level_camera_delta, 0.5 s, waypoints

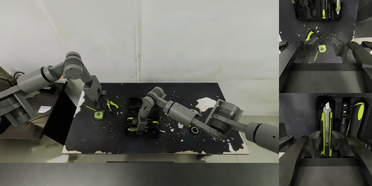R -10 873 334, -14 99 0, 0 0 100, 29. L -220 690 423, 14 99 -1, -7 0 -100, 36. Base. Camera 919, 0 81 59, 100 0 0

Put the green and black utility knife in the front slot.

R499501498500499500471 L500500500500500500501
